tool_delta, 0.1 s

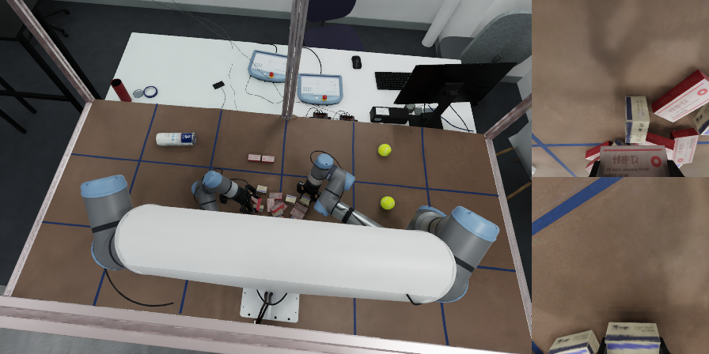R 227 1534 596, -15 96 -24, 84 0 -55, 52. L -22 1495 551, 67 73 -13, 18 1 98, 68. Camera 1573, 1 90 43, 100 -1 0

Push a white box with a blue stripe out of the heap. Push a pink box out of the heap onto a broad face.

R494501469500500500460 L480500477500500500460
